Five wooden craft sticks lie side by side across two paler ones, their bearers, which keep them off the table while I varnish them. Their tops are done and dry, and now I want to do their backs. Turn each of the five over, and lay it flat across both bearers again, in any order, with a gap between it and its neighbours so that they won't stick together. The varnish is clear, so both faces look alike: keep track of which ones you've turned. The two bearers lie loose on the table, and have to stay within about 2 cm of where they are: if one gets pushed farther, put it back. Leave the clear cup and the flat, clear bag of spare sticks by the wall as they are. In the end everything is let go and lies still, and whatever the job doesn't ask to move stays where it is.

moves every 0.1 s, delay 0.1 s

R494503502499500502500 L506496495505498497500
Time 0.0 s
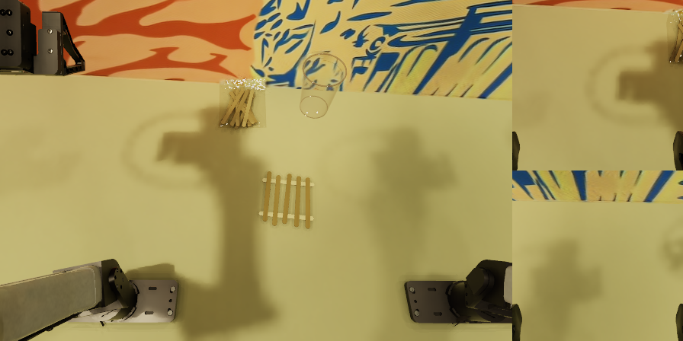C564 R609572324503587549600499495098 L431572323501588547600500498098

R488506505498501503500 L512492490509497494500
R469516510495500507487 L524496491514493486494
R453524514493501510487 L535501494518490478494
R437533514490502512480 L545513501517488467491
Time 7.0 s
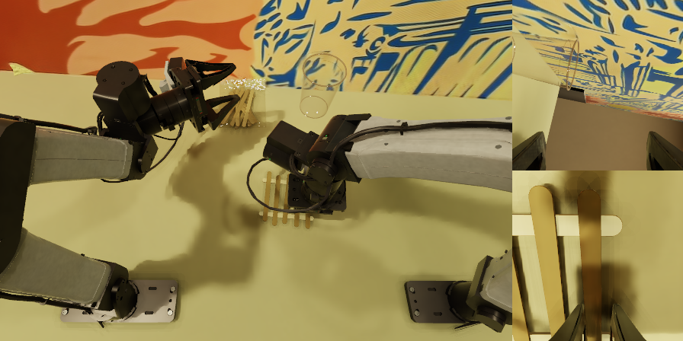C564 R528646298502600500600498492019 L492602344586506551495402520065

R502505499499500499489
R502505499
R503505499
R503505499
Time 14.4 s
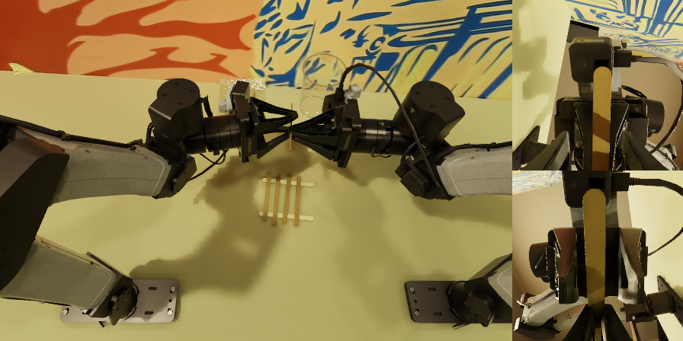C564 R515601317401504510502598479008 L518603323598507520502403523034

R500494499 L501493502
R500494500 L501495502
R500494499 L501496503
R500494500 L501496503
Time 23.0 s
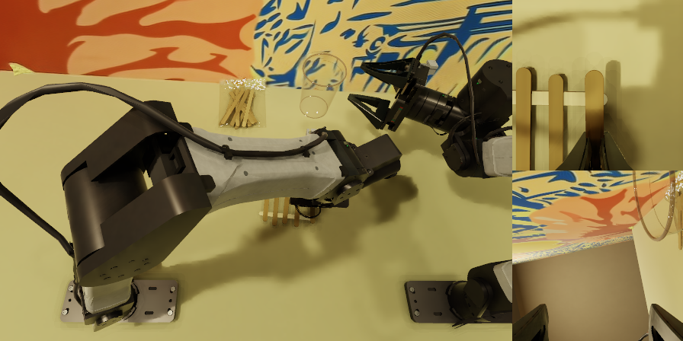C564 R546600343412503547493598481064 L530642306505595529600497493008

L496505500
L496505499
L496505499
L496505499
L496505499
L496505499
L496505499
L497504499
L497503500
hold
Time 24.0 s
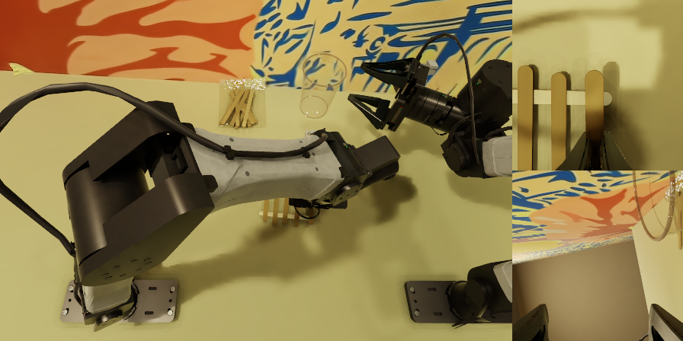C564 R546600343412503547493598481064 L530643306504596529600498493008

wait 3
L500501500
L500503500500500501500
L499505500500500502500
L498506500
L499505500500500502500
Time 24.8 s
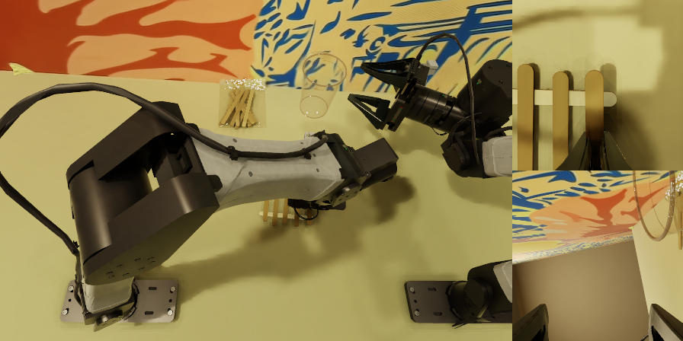C564 R546600343412503547493598481064 L529645305502596529600500493008

L499504500
L499502501500500501510
L500501501500500501510
L500501500500500501506
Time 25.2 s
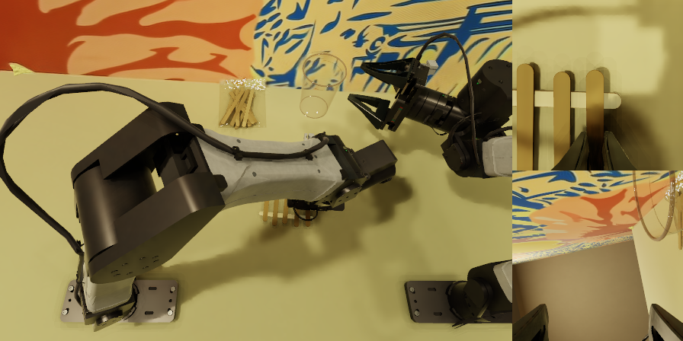C564 R546600343412503547493598481064 L529646305501596529600501493012

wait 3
L503486502502500496500
L507471503503500492500
L503468506503500491500
L500464509503499490500
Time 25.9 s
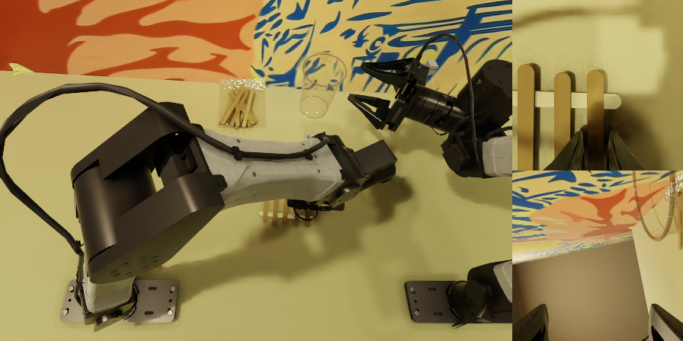C564 R546600343412503547493598481064 L529645306502596529600500493017

L494469507502501492500
L488477506501502494500
L487486503500502496500
L490490501500503497500
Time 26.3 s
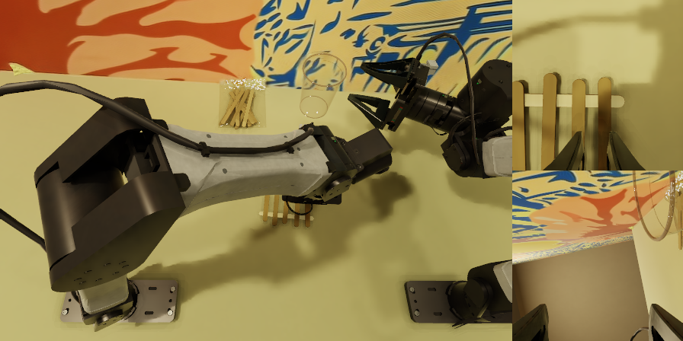C564 R546600343412503547493598481064 L527640307505595531600497492017

L496500497499503500500
L499509493498503502500
L501507495
L500506496
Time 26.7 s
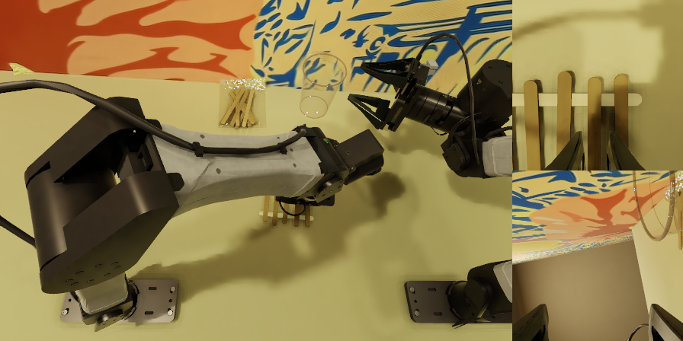C564 R546600343412503547493598481064 L524641307504595530600499490017

L501502497
L502499497
L502499497
L502499498
L502499498
L502499498
L502499498
L502499498
L501499497
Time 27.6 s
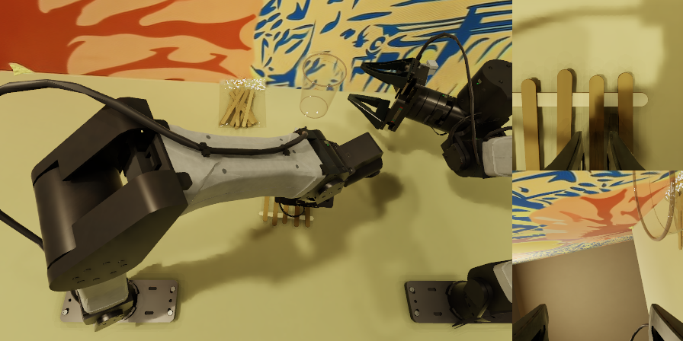C564 R546600343412503547493598481064 L524643307503595530599500490017

L501499498
L501499498
L502498498
L501498498
L502498498
L502498498
L502498498
L502498498
L502498498
L501498498
L501498499
L501498499
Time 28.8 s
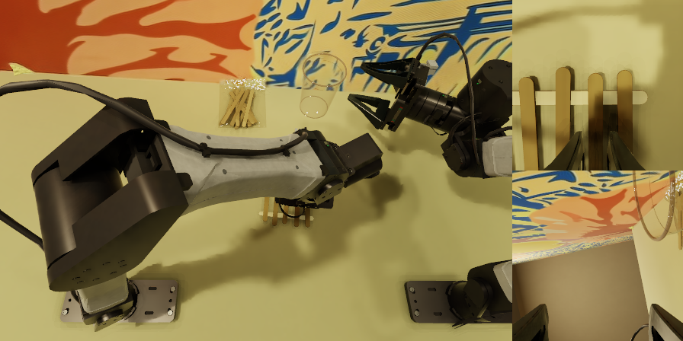C564 R546600343412503547493598481064 L524643306503596529599500489017

L501498499
hold
L500500500
L499502500500500501500
L498506499499500502500
L497508499499500503500
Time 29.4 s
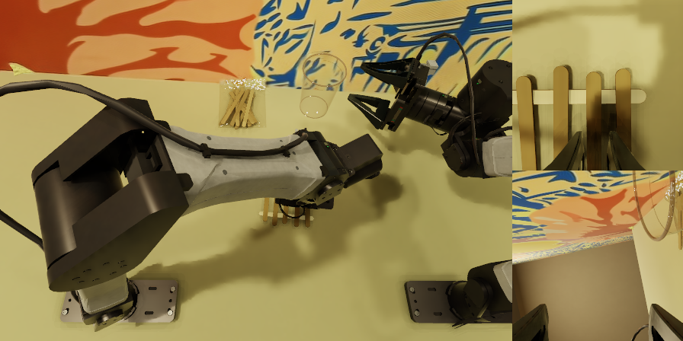C564 R546600343412503547493598481064 L524643306503596529599500489017

L496512498498500504500
L496514498498500504500
L497511499498500503500
L498507499
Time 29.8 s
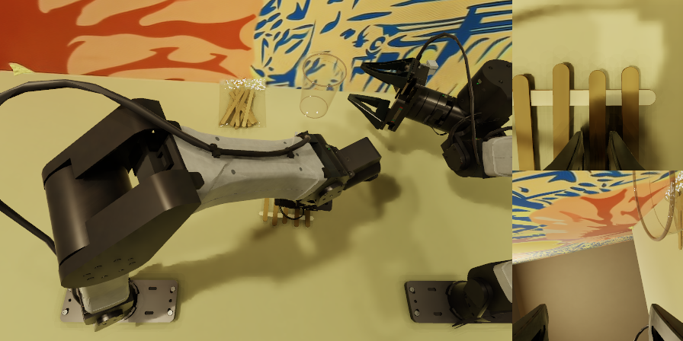C564 R546600343412503547493598481064 L523645306501596528599502489017

L498505499
L498505499
L498505499
L498506499
L498505499
L498505499
L498505499499500502490
L498505499499500502490
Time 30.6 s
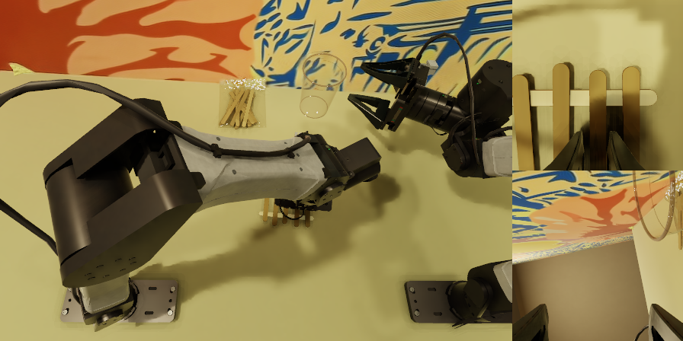C564 R546600343412503547493598481064 L523646306501596528599502489014

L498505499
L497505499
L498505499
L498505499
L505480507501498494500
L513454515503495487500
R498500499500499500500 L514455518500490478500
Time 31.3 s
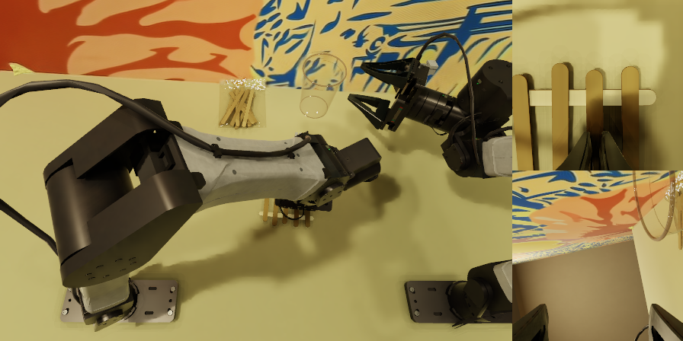C564 R546600343412503547493598481064 L523645305501596528599502489008

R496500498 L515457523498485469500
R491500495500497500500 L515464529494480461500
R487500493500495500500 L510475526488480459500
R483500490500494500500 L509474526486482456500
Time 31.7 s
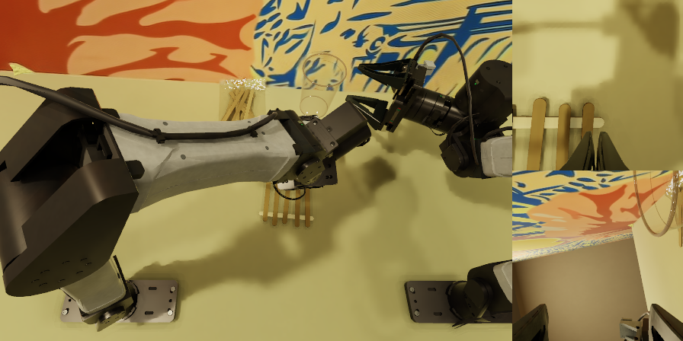C564 R544600342411503545493598481064 L529635314528591530595470503006

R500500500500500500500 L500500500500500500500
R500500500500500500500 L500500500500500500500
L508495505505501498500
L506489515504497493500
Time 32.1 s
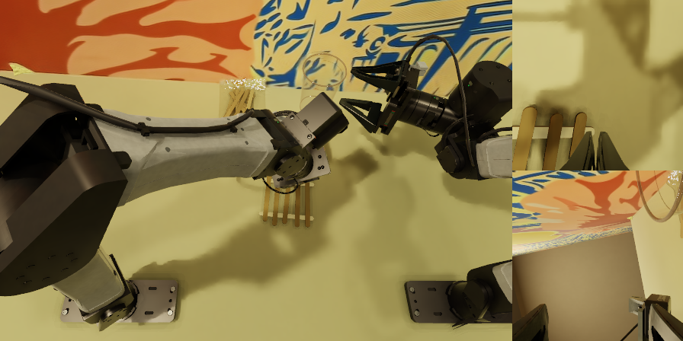C564 R541600340409503542494598481064 L529637315537589526591459511006

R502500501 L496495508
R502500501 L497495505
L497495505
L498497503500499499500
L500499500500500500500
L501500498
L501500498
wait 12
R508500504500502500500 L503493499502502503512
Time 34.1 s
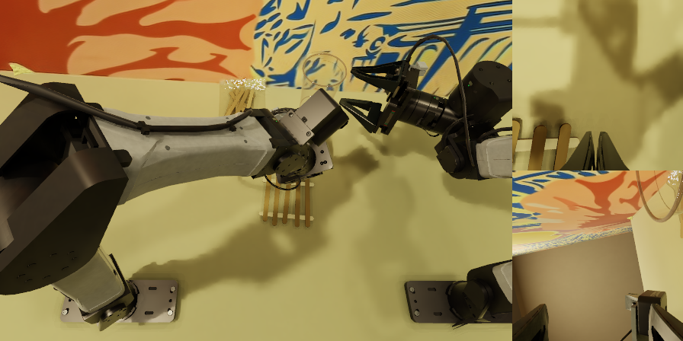C564 R541600340409503542494598481064 L531635318541586529588454511006

R515500507500504500500 L506487499504504505512
R517491513503504500500 L503490489505508515506
R514482516506503501500 L502492484508512522500
R504491507503501500500 L498501482509515526500
